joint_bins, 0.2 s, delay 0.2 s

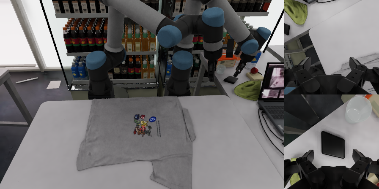R joints -282 -87 129 -122 -86 200, 72 -642 75, 9 15 -98, 85 -53 0, 85. L joints -307 -79 95 -116 -75 -13, -212 -344 258, 10 -28 -95, -91 36 -20, 85. Camera -923 15 738, 76 -3 -65, -2 -100 1

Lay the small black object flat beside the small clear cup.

128 128 128 129 128 128 255 128 128 128 128 128 128 255
